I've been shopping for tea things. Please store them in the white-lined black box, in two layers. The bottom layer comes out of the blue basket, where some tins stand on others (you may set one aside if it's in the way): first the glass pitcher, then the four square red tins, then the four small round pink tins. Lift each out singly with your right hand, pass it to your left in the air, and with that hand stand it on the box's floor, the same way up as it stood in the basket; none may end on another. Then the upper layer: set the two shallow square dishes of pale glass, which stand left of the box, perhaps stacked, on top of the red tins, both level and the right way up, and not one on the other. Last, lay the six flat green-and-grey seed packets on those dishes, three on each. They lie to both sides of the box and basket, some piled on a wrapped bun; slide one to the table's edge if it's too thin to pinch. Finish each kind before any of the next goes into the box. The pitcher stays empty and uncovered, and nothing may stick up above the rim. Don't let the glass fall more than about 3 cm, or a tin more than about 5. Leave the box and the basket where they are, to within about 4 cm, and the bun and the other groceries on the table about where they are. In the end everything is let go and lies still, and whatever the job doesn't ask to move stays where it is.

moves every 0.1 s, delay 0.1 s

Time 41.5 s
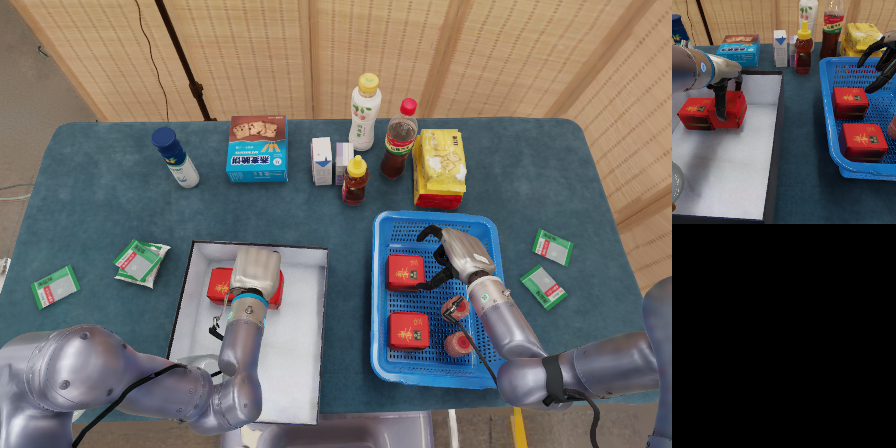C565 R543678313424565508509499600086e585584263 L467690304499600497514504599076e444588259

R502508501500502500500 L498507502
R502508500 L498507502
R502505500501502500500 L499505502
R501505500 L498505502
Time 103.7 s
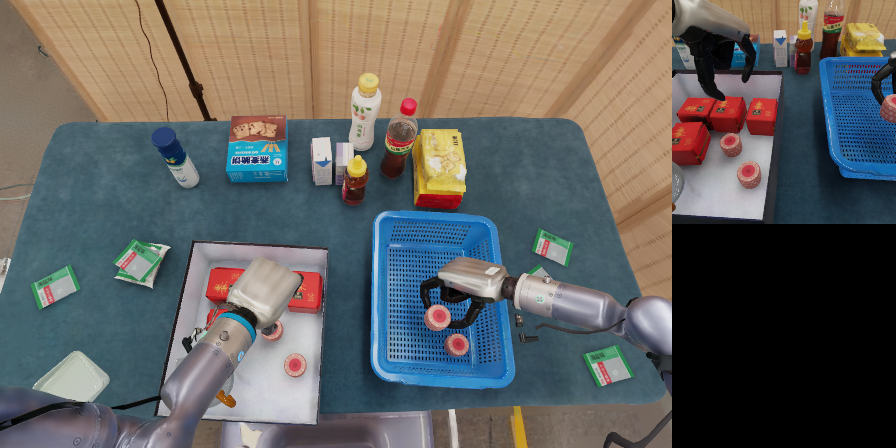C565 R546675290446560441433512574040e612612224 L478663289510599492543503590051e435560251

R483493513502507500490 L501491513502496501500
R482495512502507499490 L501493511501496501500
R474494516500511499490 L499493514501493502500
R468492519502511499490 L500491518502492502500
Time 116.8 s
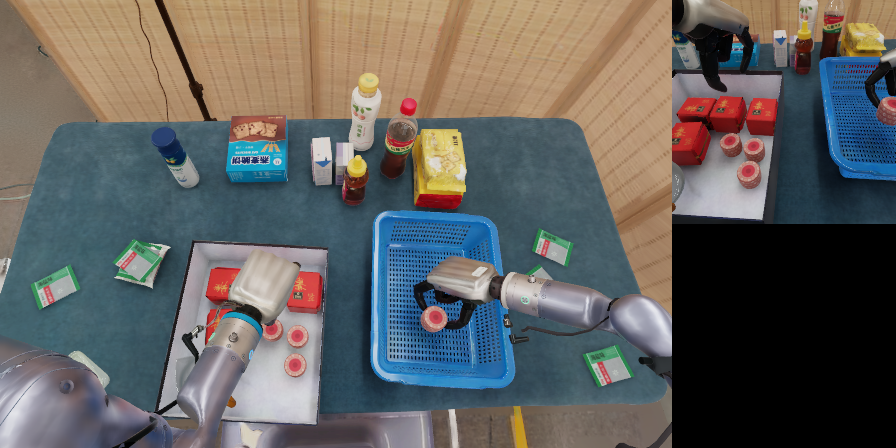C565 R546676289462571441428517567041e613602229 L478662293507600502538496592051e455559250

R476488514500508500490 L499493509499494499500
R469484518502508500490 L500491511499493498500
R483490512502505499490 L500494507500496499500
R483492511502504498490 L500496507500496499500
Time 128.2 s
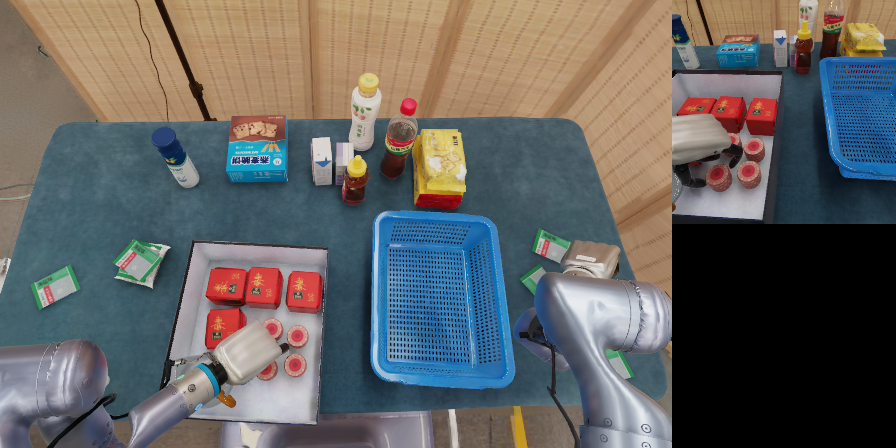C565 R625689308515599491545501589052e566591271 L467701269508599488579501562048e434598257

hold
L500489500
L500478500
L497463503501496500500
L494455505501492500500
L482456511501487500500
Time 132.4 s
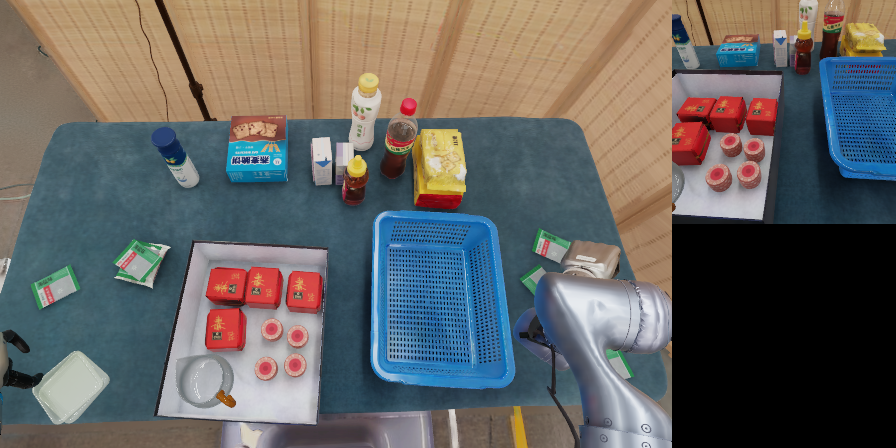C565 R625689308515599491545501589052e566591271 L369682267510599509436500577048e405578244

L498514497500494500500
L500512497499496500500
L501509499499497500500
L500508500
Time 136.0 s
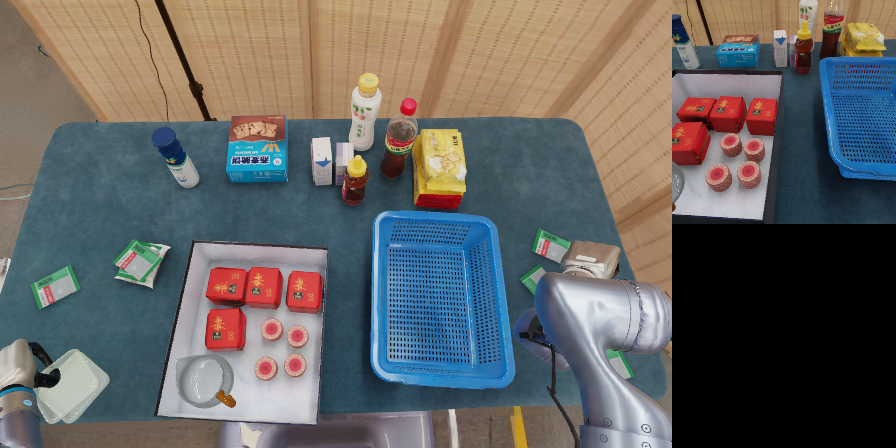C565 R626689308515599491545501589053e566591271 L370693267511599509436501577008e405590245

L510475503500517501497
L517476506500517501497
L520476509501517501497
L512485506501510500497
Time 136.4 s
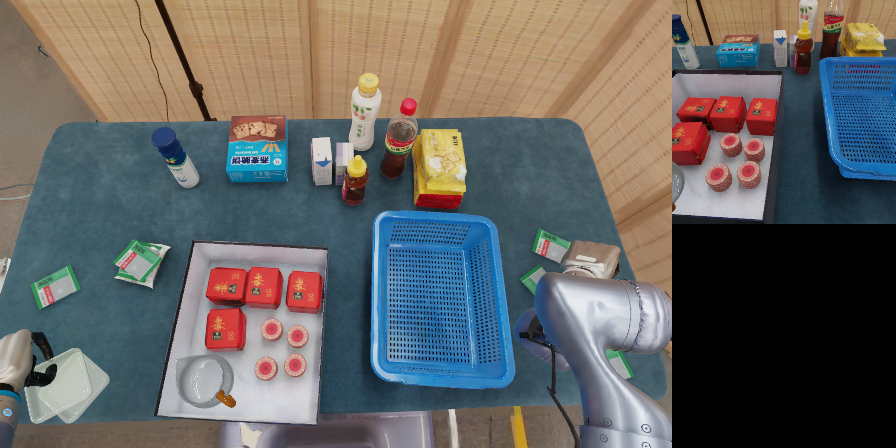C565 R626689308515599491545501589053e566591271 L377684269513599506457500590008e403584244

L502494502500503500497
L498498500
hold
hold
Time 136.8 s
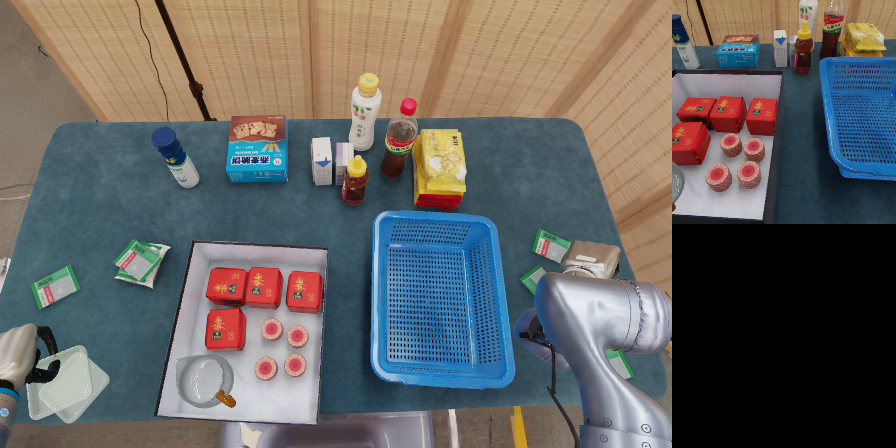C565 R626689308515599491545501589053e566591271 L378683270513599505460501592008e403581244

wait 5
L504494501500508500497
L507489503500516500497
L513485506501519501497
L518484508501519501497
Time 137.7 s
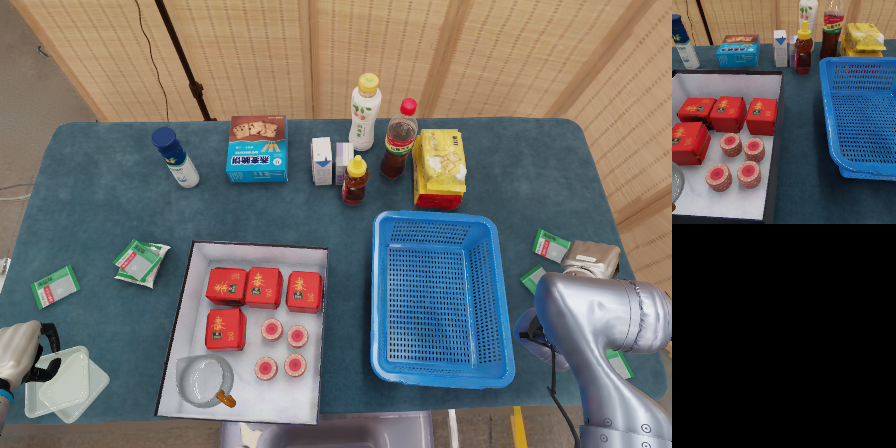C565 R626689308515599491545501589053e566591271 L381679271513599503477501597008e403578243

L526485511501518500497
L529485513501518500497
L523489510500512500497
L523491510500511500497
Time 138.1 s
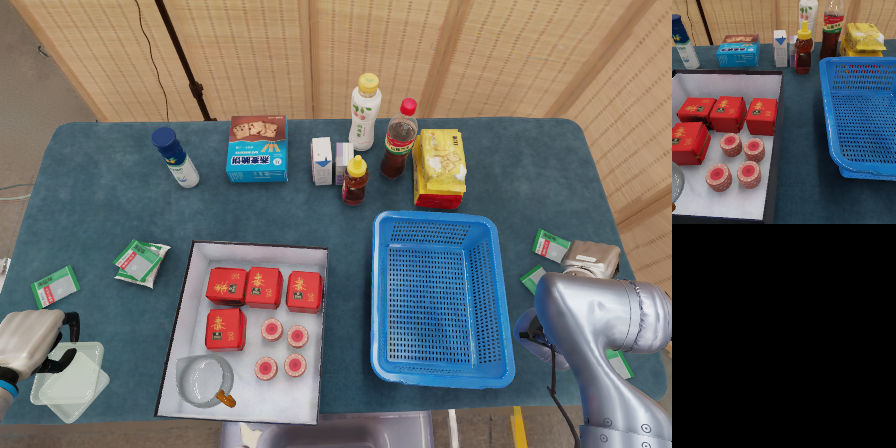C565 R626689308515599491545501589053e566591271 L391674275514599500500500600008e405574243

L528491511500513501497
L530491511500513500497
L530491511500512500497
L531492511500512500497
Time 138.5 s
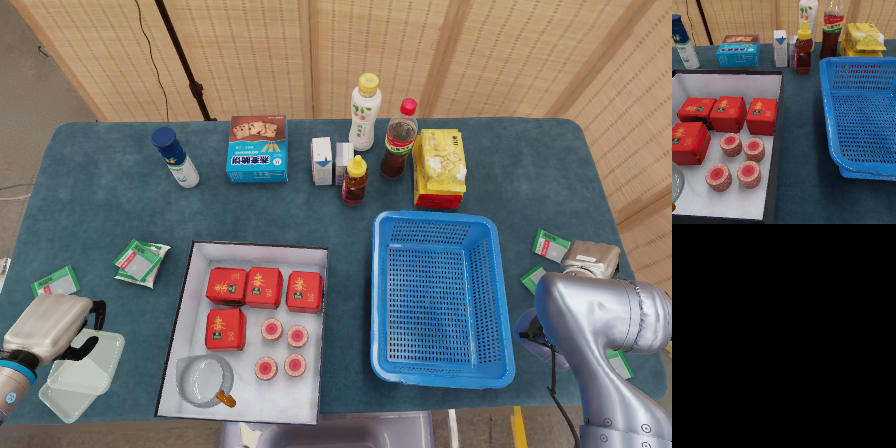C565 R626689308515599491545501589053e566591271 L401671279514599497515500599008e409570245

L534492513501513500497e511487502
L520495508500508500497e505491499
L521496508500507500497
L527496510500510501497
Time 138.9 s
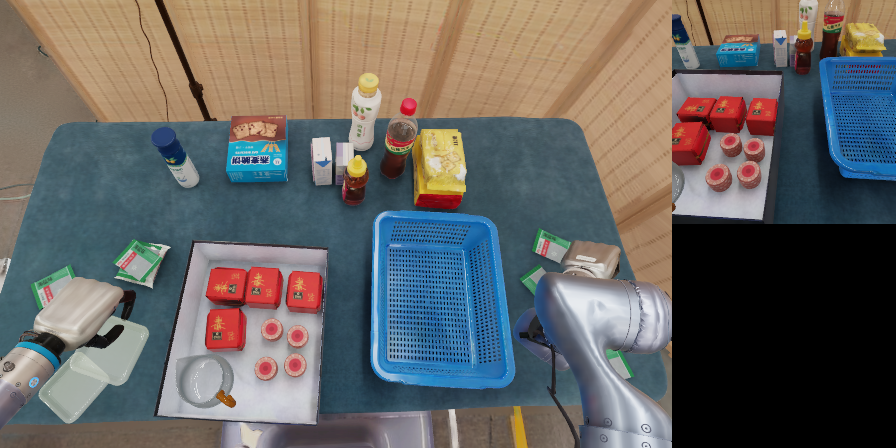C565 R626689308515599491545501589053e566591271 L412668283513599496529500596008e413566246

L537494513500513499497
L524497508500509499497
L523498509501509500497
L529499510500511501497
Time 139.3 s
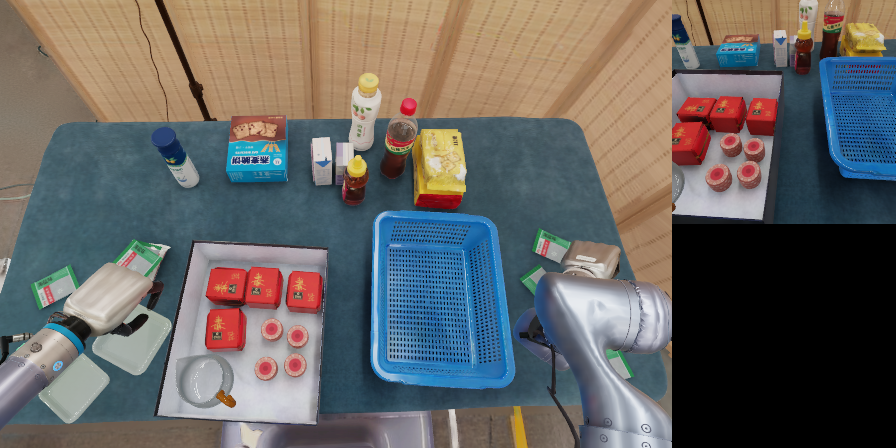C565 R626689308515599491545501589053e566591271 L423667287512599494543500590008e419564248

L537498513500514500497
L522499508500508500497
L521500508500509500497
L528502510500512500497
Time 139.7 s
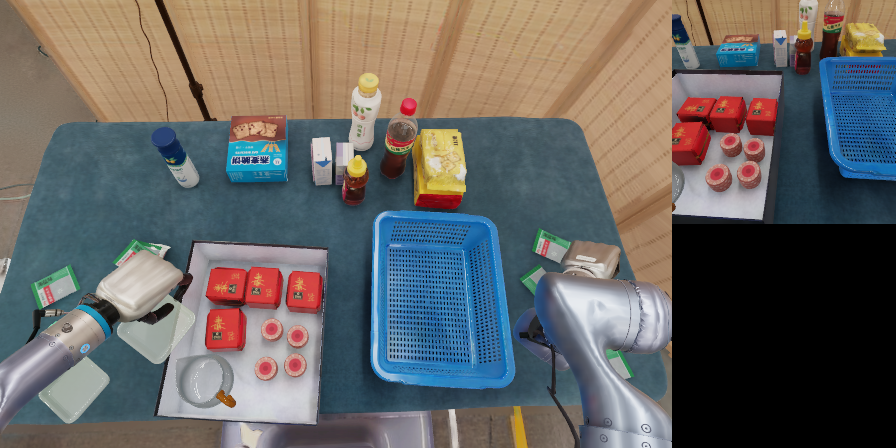C565 R626689308515599491545501589053e566591271 L434666291511599492555501583008e425563250

L533501512501513500497
L533505511500514500497
L534507512500516500497
L526506509500513501497e506507504
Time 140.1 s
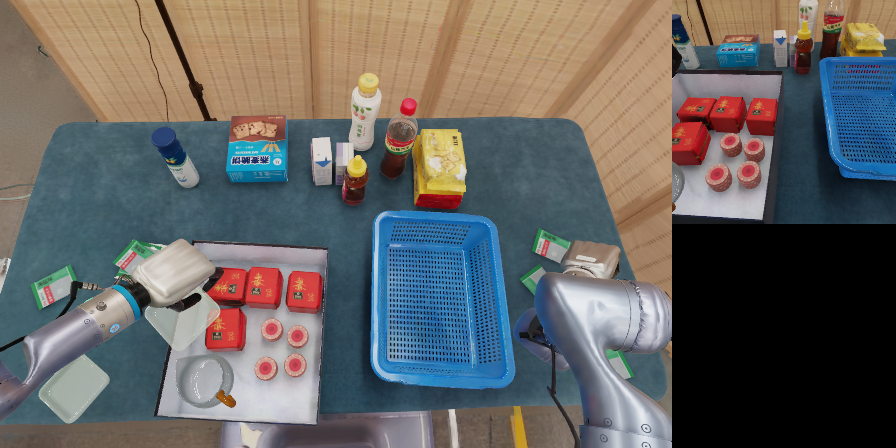C565 R626689308515599491545501589053e566591271 L445667295510599490569500573008e429565252

L523510508500514501497e503512505
L524514509500517500497
L521521508500520500497
L516525505500520500497
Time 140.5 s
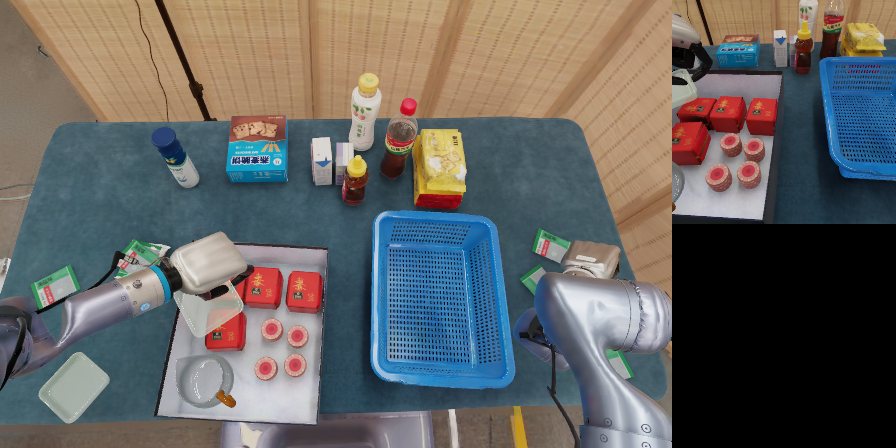C565 R626689308515599491545501589053e566591271 L455671299507599488583501555008e431571254

L508527502501514500497
L504525500501508500497
L502517498500503500497
L502513499
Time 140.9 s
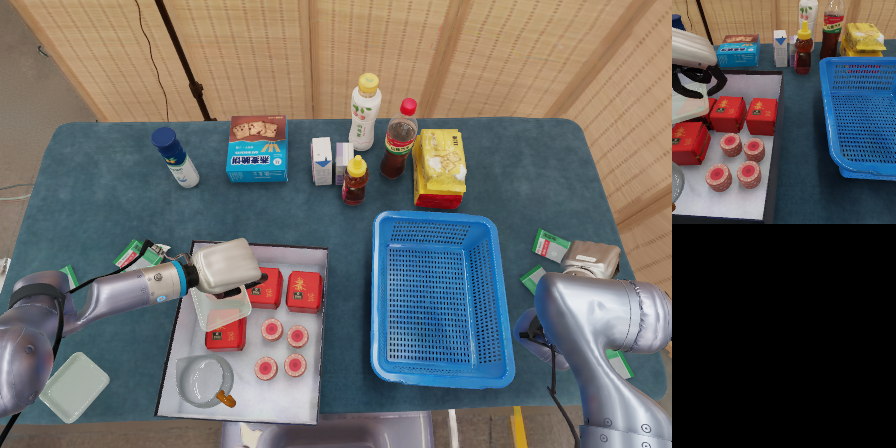C565 R626689308515599491545501589053e566591271 L458681300504599488592501540008e430584257

L501513500
L501512500
L501510500
L501508500
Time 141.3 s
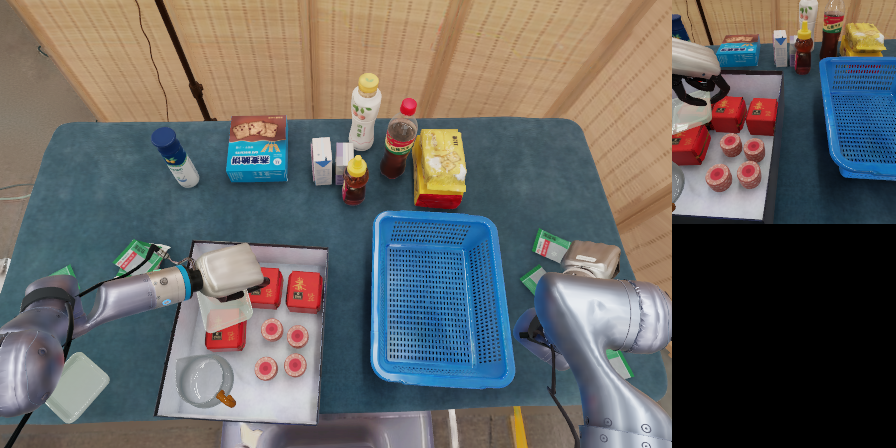C565 R626689308515599491545501589053e566591271 L458686300505599488592501540007e430588257

L501508500
L501506500
L501506501
L501507500
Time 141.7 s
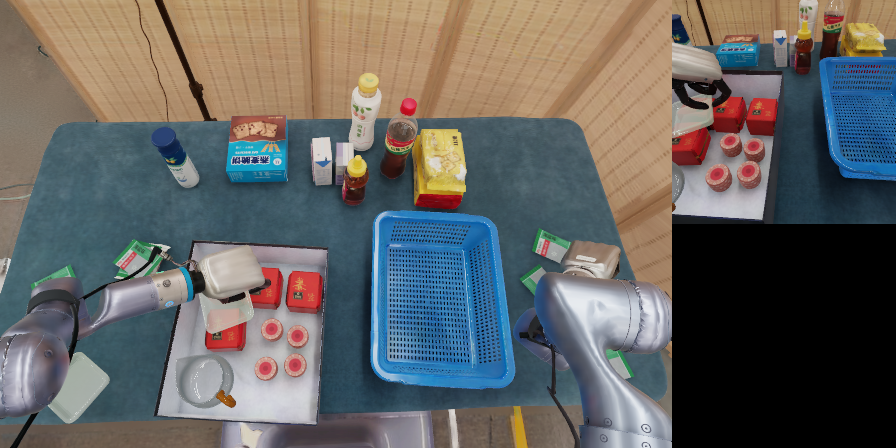C565 R626689308515599491545501589053e566591271 L458688300505599488592501540007e430590257

L500507500
L500505499
L500504499
L499503499
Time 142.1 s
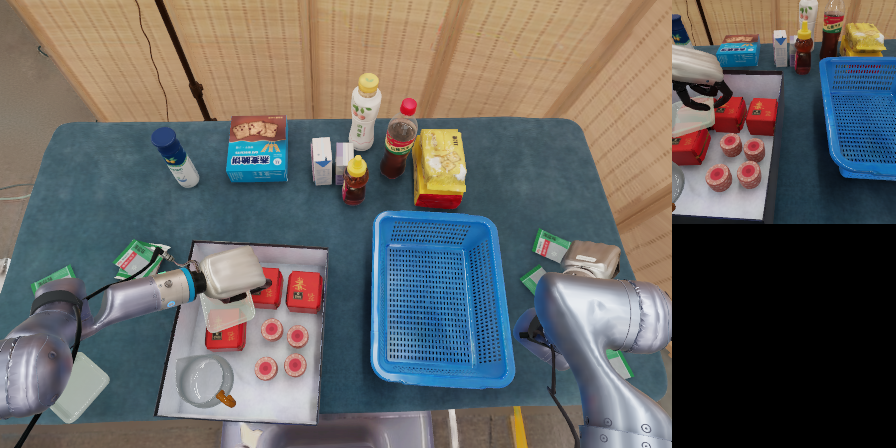C565 R626689308515599491545501589053e566591271 L459689301505599488592500540007e429591257

L499503499
L499503499
L499503499
L499502499
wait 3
L500501499499500500522
L500501499499500500522
L500500500500500500513
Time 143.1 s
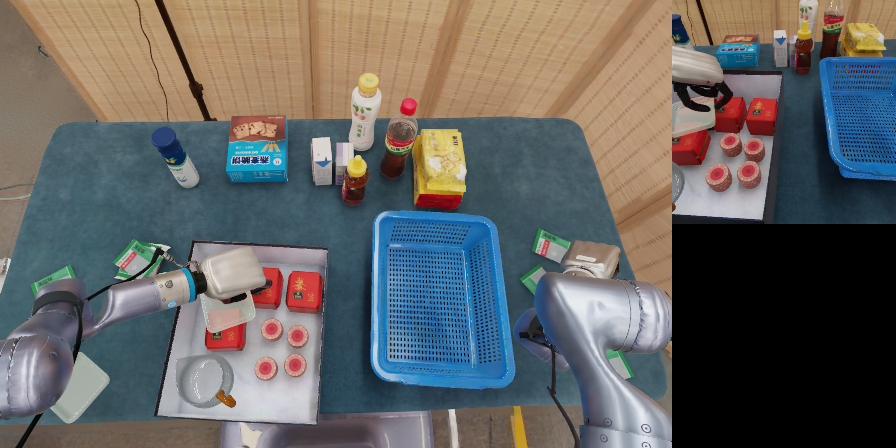C565 R626689308515599491545501589053e566591271 L458690300505599487592501540013e429592257

L501497502501500499505
L502497501
L501498501
L501499501
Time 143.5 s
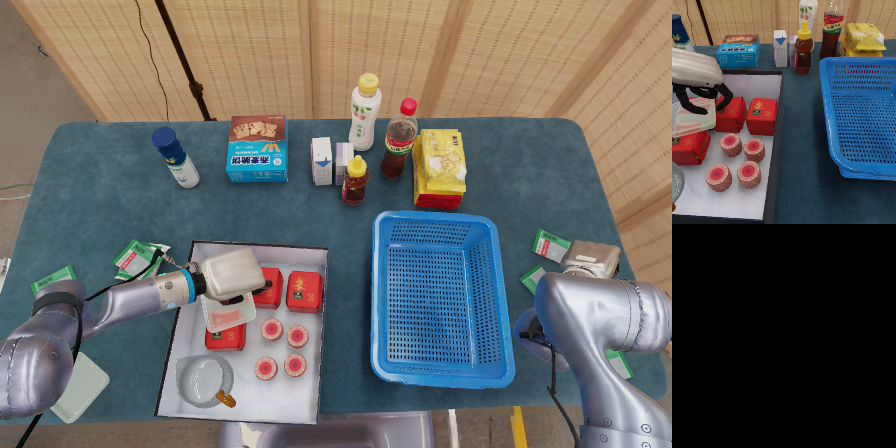C565 R626689308515599491545501589053e566591271 L458690300505599487592501540019e429591257

L501489501500497500500
L500480500500494500500
L495476500500488500500
L491478499500482500500
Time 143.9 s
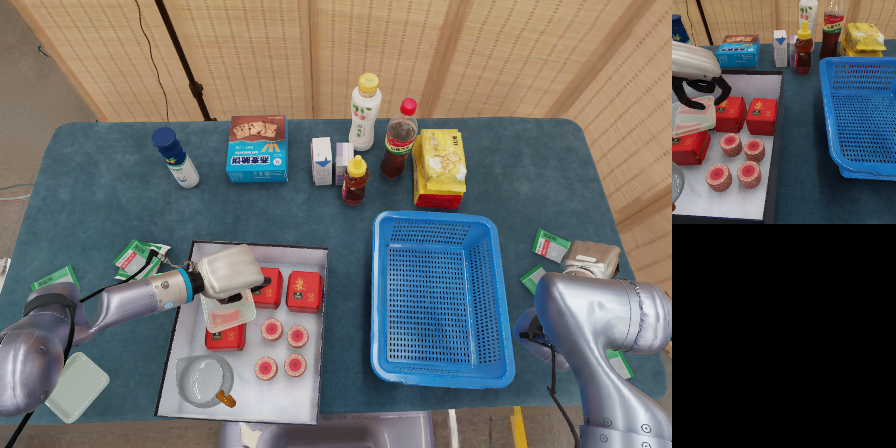C565 R626689308515599491545501589053e566591271 L457684300506599488588500548019e430584256

L486481496500480500500
L483482493500480499500
L477484491499480499500
L475486489499480500500
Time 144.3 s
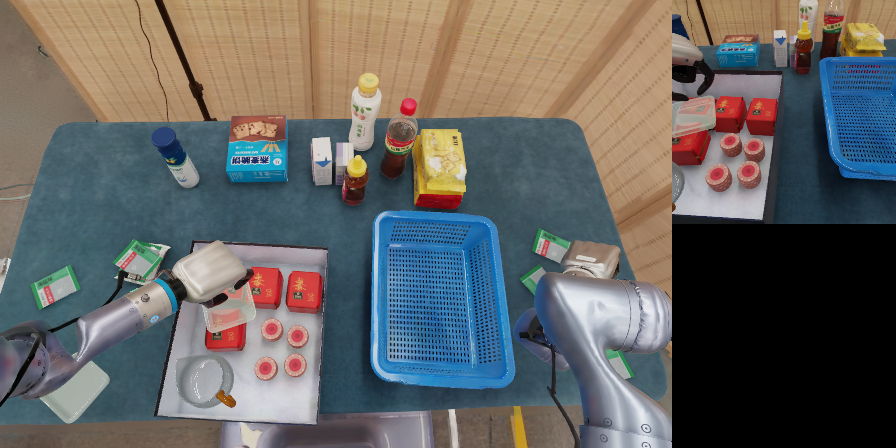C565 R626689308515599491545501589053e566591271 L450676298510599491570500571019e428573254

L471488488500480500500
L470490486500480499500
L467492485499481500500
L467494484499482500500
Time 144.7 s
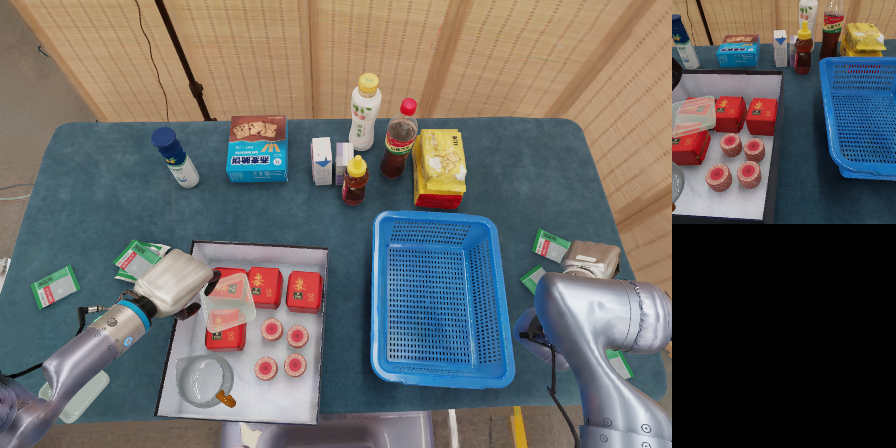C565 R626689308515599491545501589053e566591271 L440673293512599493551500586019e424568252

L477496490500488500500e486496493
L477499489500488500500e484499493
L472498486500485500500
L476499487500487499500
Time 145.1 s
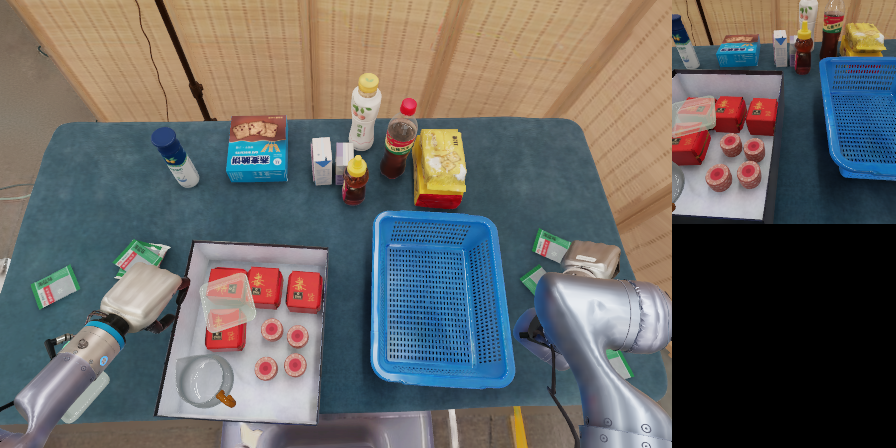C565 R626689308515599491545501589053e566591271 L428671287513599496530500595019e418566249

L476500487500488500500
L471501484500485500500
L474502486500487500500
L475503486500487500500
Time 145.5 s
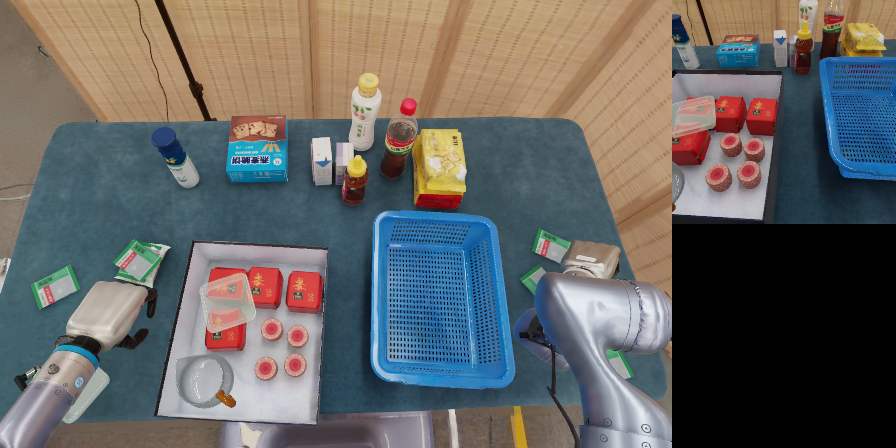C565 R626689308515599491545501589053e566591271 L419671282514599498515500599019e414568247

L472504484500485500500
L477504485499488500500
L477505485499488500500
L473506483500485500500
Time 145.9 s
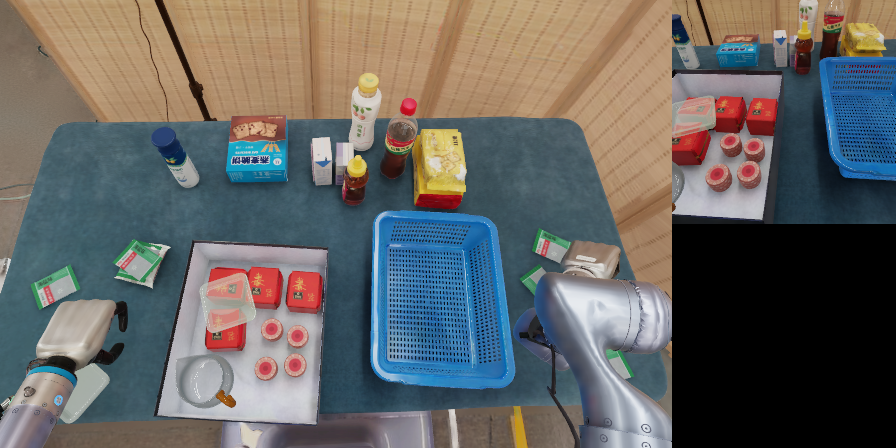C565 R626689308515599491545501589053e566591271 L408672276513599501494500600019e409571245

L478506485500488500500
L480508485500487499500
L476510483500484499500
L482508485499488500500
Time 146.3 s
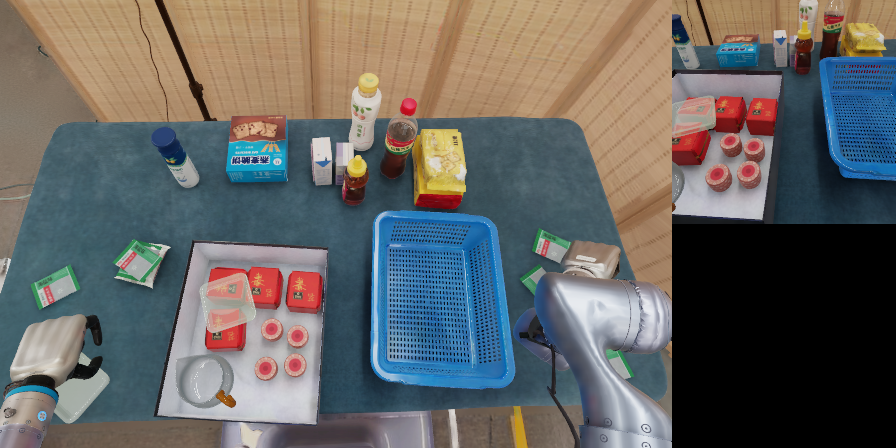C565 R626689308515599491545501589053e566591271 L397675270513599504473499596019e405576243

L484509484499488500500
L481512481500484500500
L480517476499480500500
L485518477499480499500
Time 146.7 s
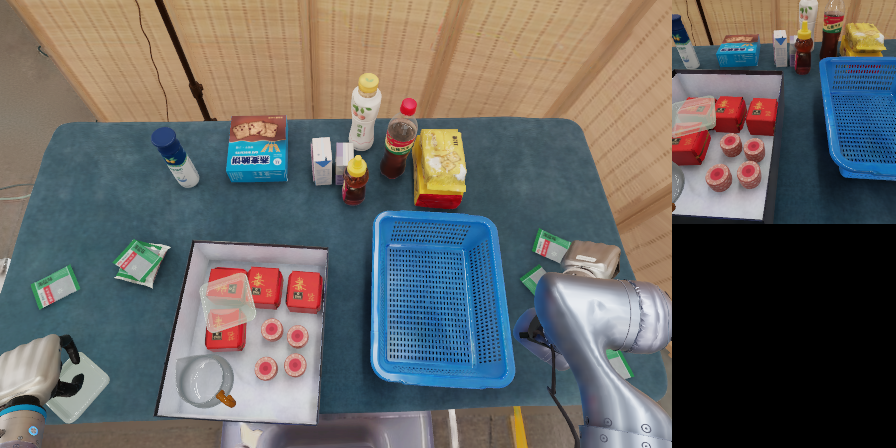C565 R626689308515599491545501589054e566591271 L390680263511599507453499588019e402583242

L490519479500481499500e492526495
L492519481500482500500e494527495
L497513488500489500500
L499512492499490500500
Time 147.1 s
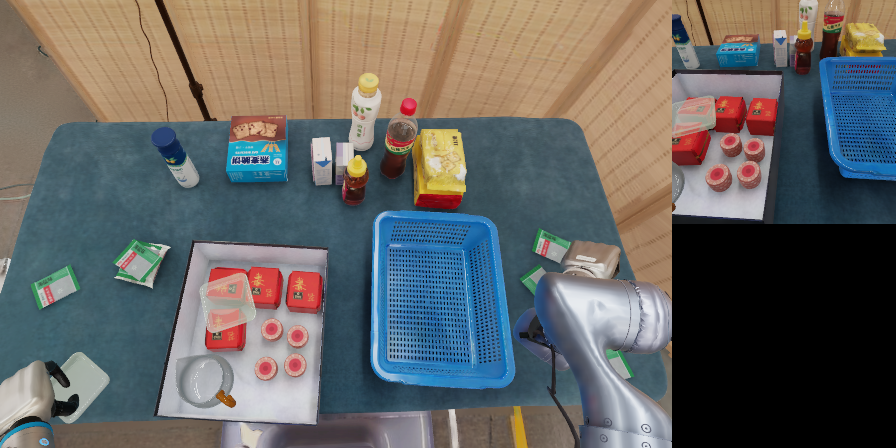C565 R626689308515599491545501589054e566591271 L386686255510599509433500575019e400592241

L500513493500488500500
L501514492500489500500
L501509494500493500500
L501507497500495500500
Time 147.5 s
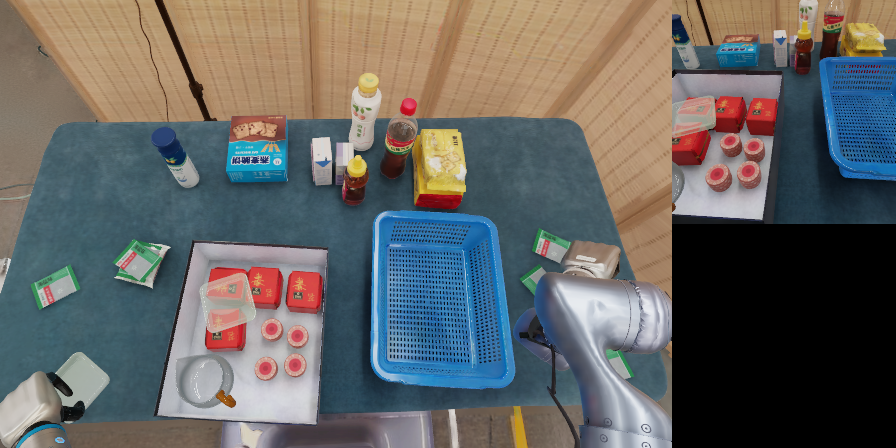C565 R626689308515599491545501589054e566591271 L386691253509599511423500564019e401598241

L500508498500496500500
L501509498500496500500
L501508498499496499500
L501508499499496499500
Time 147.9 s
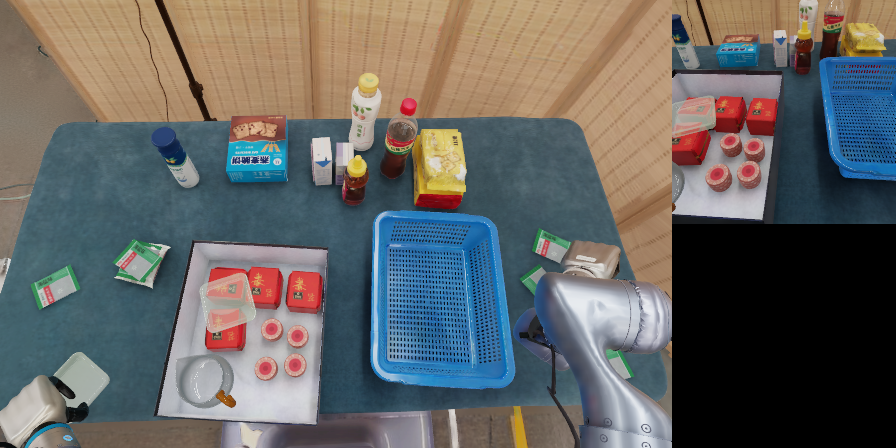C565 R626689308515599491545501589054e566591271 L386693253508599511420499560019e401600241

L501508499500496500500
L502505499
L501502499
hold
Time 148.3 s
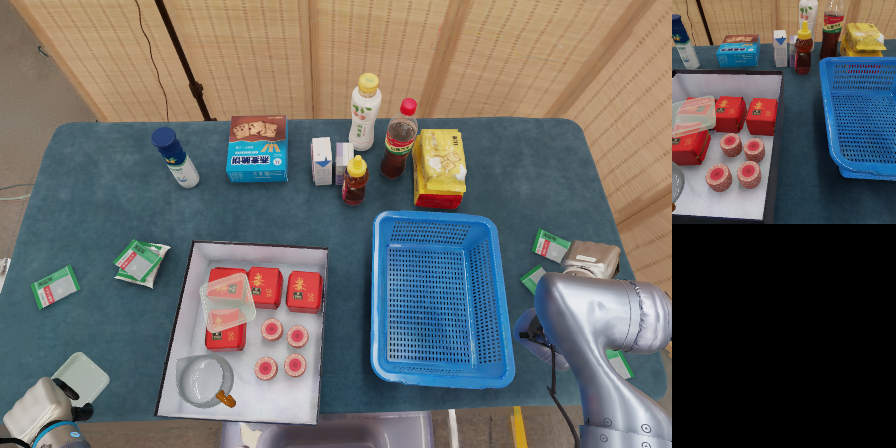C565 R626689308515599491545501589054e566591271 L386695252508599511418500557019e402602241

hold
L500508500
L501514501
L502512500
L502510500
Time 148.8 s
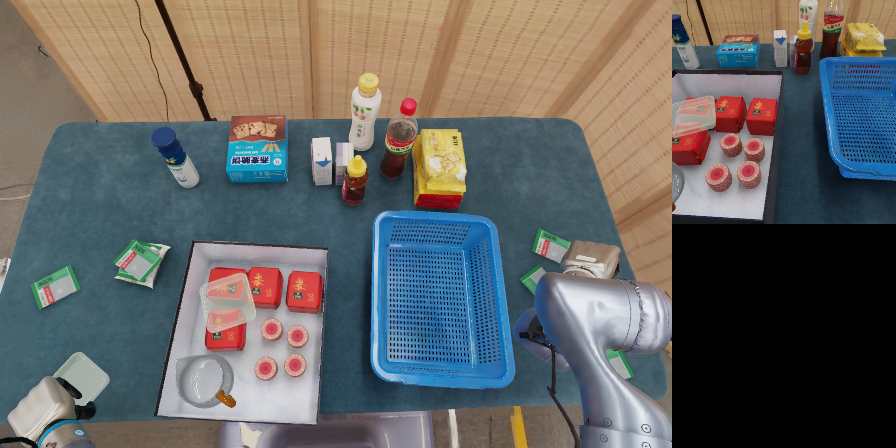C565 R626689308515599491545501589054e566591271 L386698253508599512418500557019e403605241

L501509500
L502509499
L501508499
L501509499
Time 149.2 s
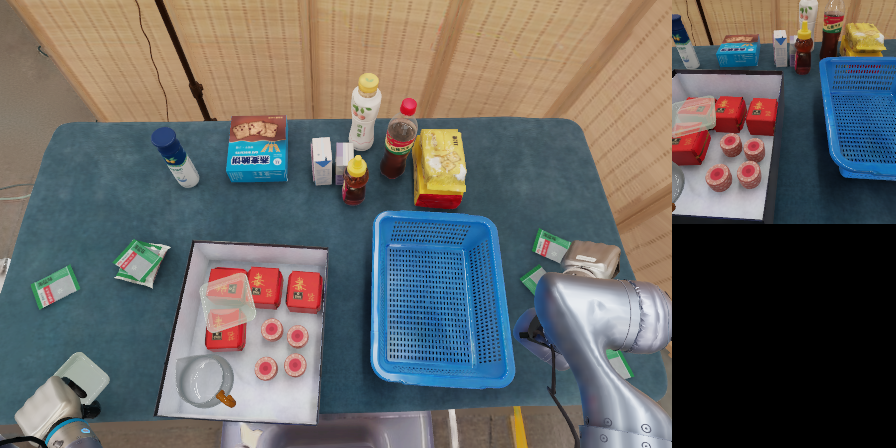C565 R626689308515599491545501589054e566591271 L387701253508599512418499557019e403607241

L500507499
L500506499
L500506499
L501505498
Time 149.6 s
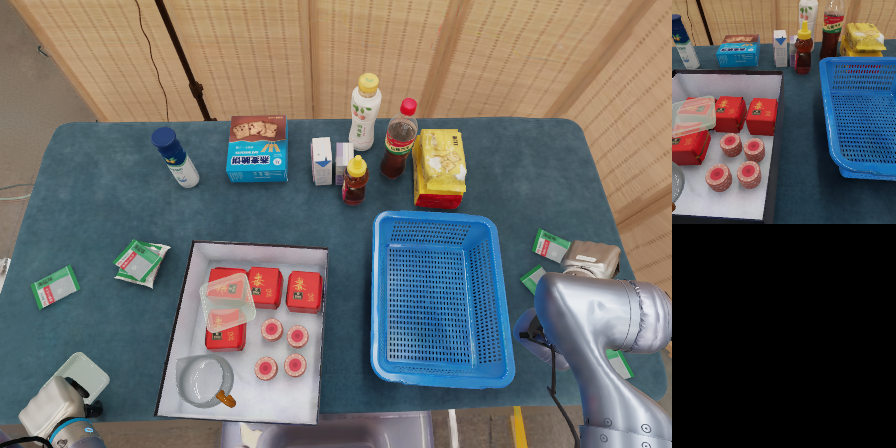C565 R626689308515599491545501589054e566591271 L386704253507599512418499557019e404609240

L501502498
hold
hold
hold
L501501499500501500479
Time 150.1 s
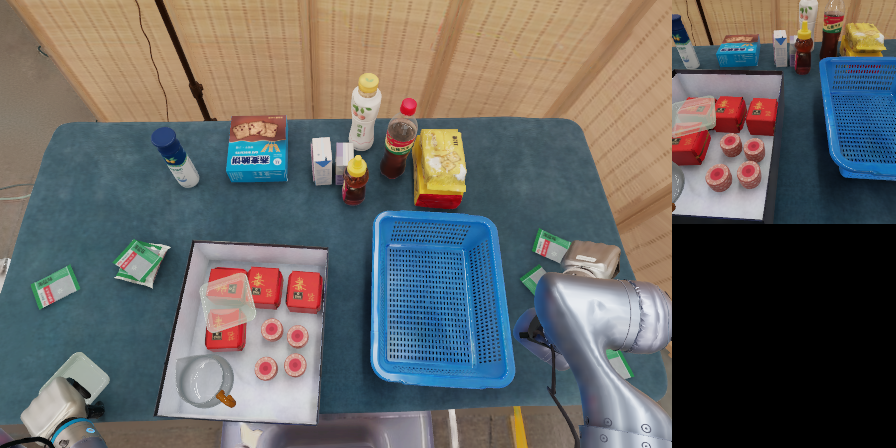C565 R626689308515599491545501589054e566591271 L387704253508599512418500557019e404609240

L500501500500500500479
hold
hold
hold
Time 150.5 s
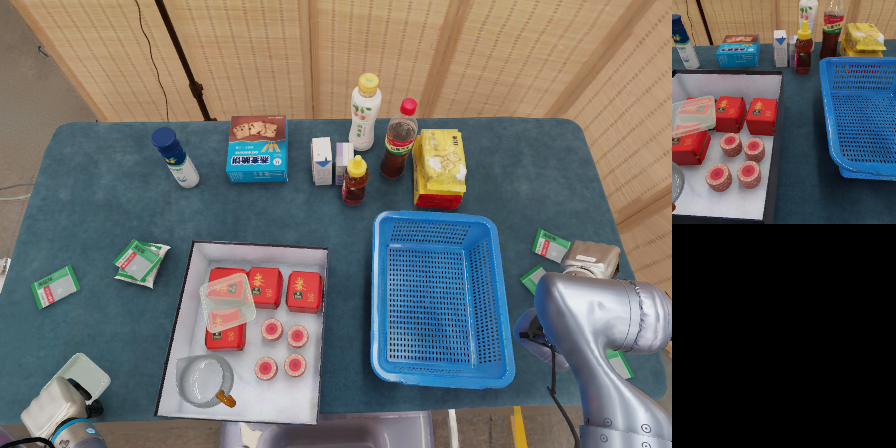C565 R626689308515599491545501589054e566591271 L387704253507599512418499557007e404609240

hold
L501494499
L501488499
L499479502
L497471505
L500464509501501501498
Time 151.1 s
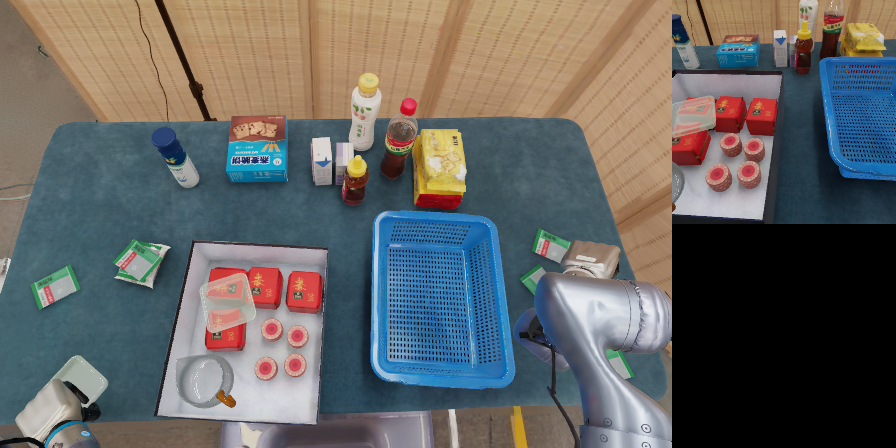C565 R626689308515599491545501589054e566591271 L387698252509599510417501556007e403603241

L503459512
L508464519502503501498
L512471523502505501498
L509484517502504501498
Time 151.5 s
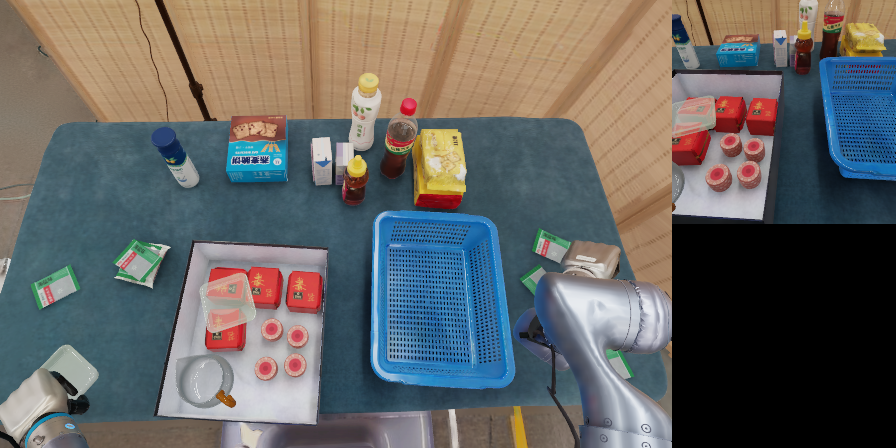C565 R626689308515599491545501589054e566591271 L391685257509599510420501559007e403593244

L502493508
L499497502
L499497502
L499497502
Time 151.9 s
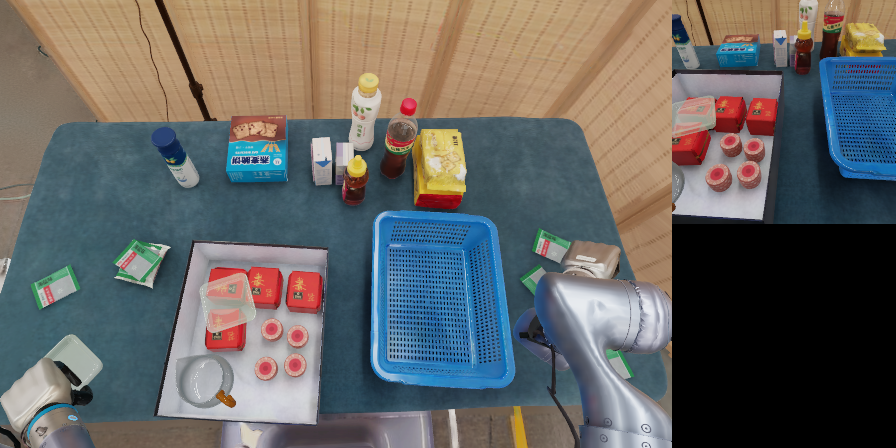C565 R626689308515599491545501589054e566591271 L391684259509599511420501560007e404591245

L499498502
hold
hold
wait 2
R498499500504506504522 L509492510500502500498
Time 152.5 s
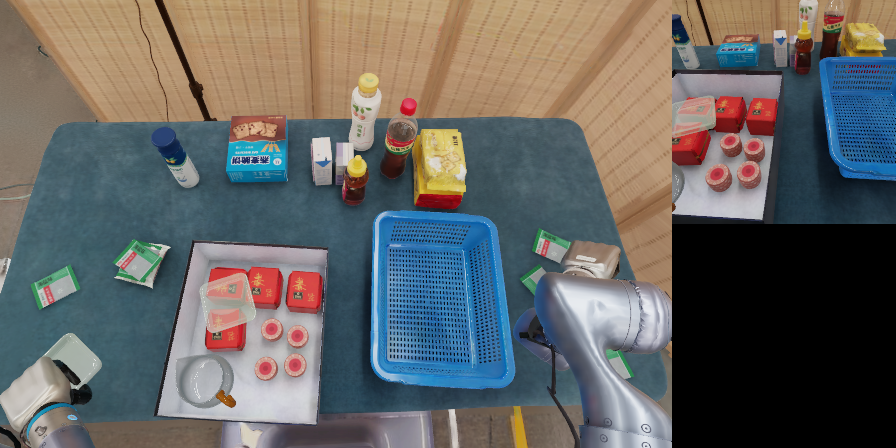C565 R626689308515599491545501589054e566590271 L391684259508599511420500561007e405590245

R496497500507511508522 L518485519500504500498
R497497500505509506513 L516488517501504499498
R495498500504507505505 L517491515500504499498
R492499500506508506500 L523492517499506500498
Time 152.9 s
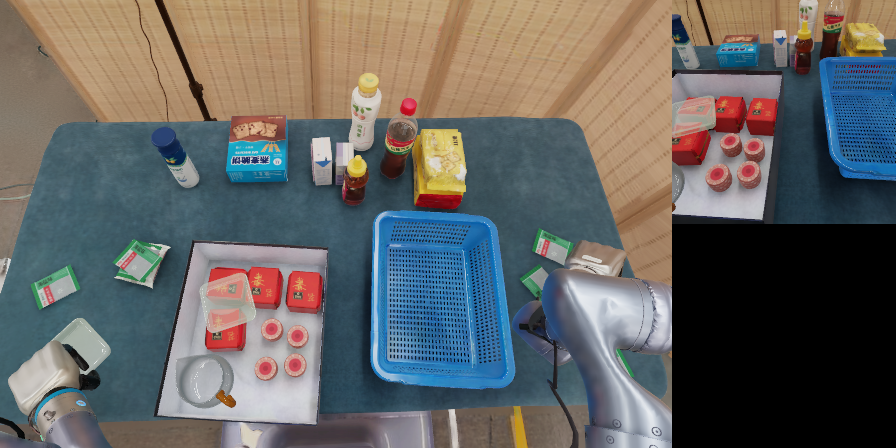C565 R624688308506600497555499584071e567588270 L396679265509599511423500564007e408586247

R492497501506509507500 L531490523501508499498
R495498500504505505500 L520494513500505500498
R494501501504506505500 L520494512500506500498
R492506499505508506500 L526494514499507500498
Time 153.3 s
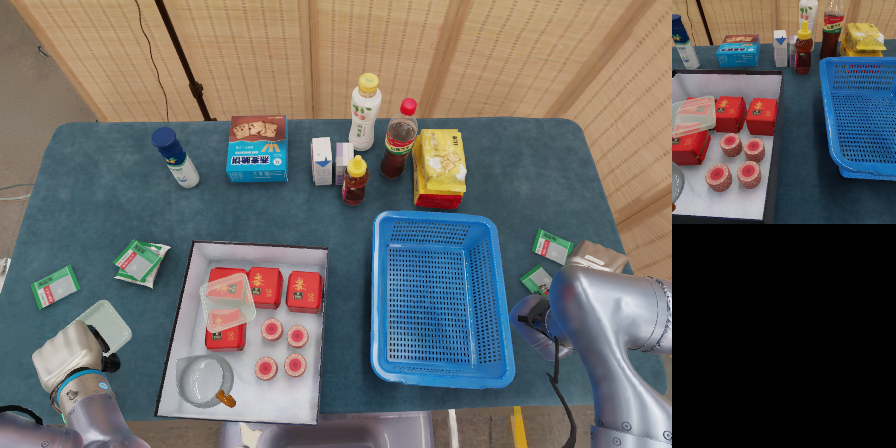C565 R621688308497600504564499577071e568586270 L406675272509599509430500571007e414582250

R491506500506509507500 L533492518500509499498
R495504500503506504500 L522496511500506499498
R497508500503505503500 L522497509500506500498
R496513500504506504500 L529496510499508500498
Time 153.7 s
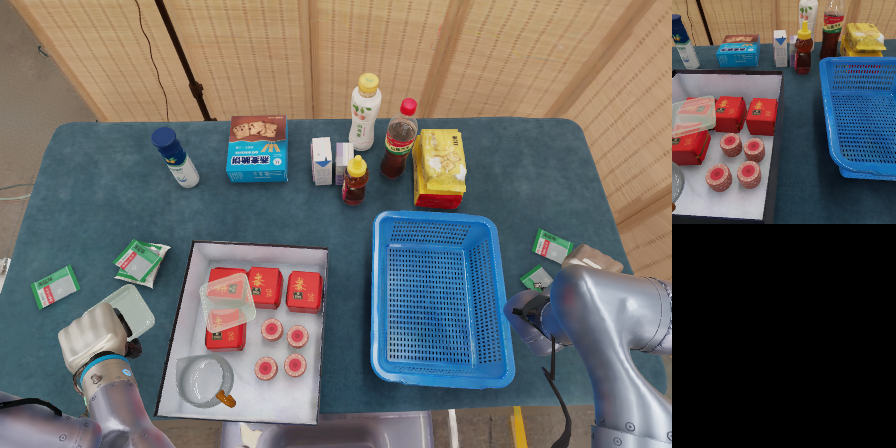C565 R619690308491599511571498571071e568587270 L416673277510599508437500578007e419580253

R495517498504507506500 L536494515500510499498e514498505
R497511499503505504500 L523497510500507499498e507500503
R499509499502503502500 L522498508501507499498
R499510500502503502500 L529497509500509500498
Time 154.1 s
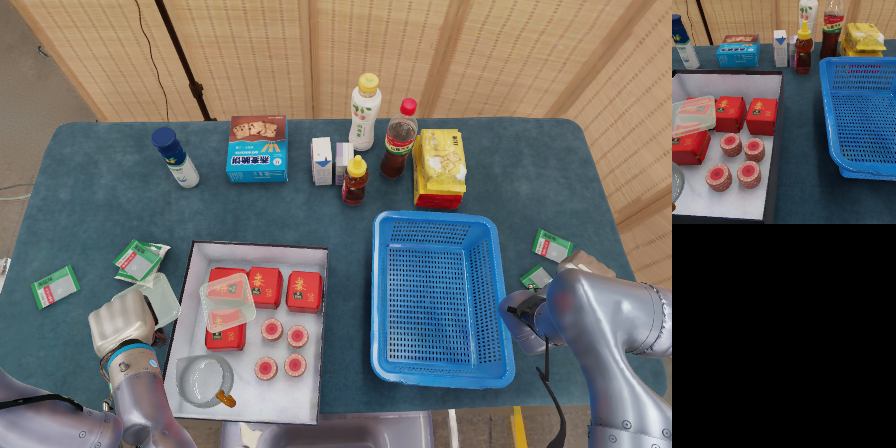C565 R617695308486598517576500565071e569591270 L426671282511599507446500584007e424579254

R499512499502503503500 L537496512500511500498
R499508499501502502500 L524498508500506499498
R500507499501501501500 L524499507500506499498
R500508500501502501500 L530500508499509500498
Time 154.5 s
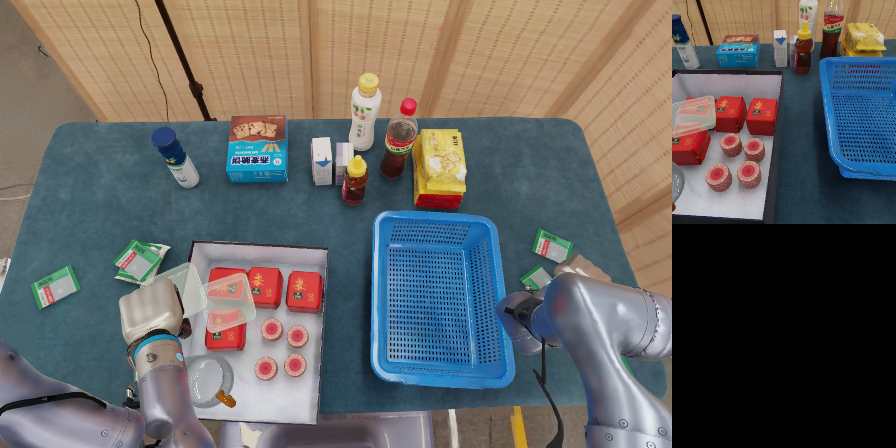C565 R617698308484597519577500563071e570593270 L436670286512599507455499590007e429578256

R500509499 L539499511500512499498
R499506500 L525500506500507499498
R500505499 L525501506500507499498
R500505500 L530503507499509500498
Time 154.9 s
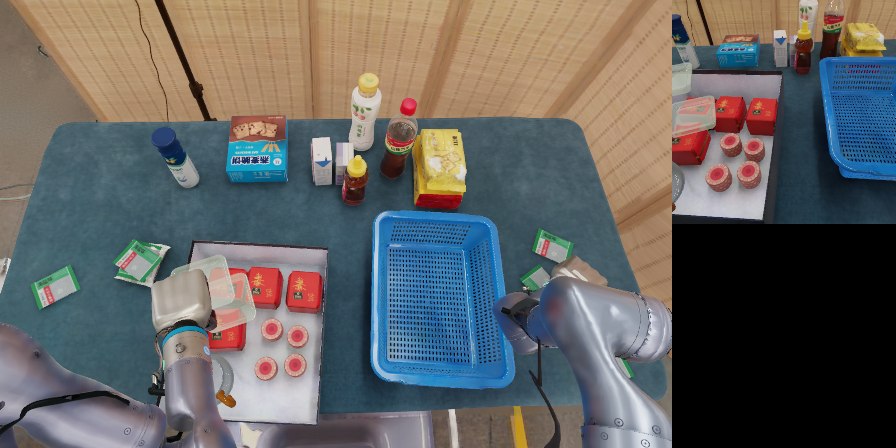C565 R617701308484597520578500562071e570596270 L448669289513599505467499594007e434578257

R500506499 L539502509500511499498
R499505499 L526502505500507499498
R500504499 L525505504500508500498
R500504501 L530508505499510500498
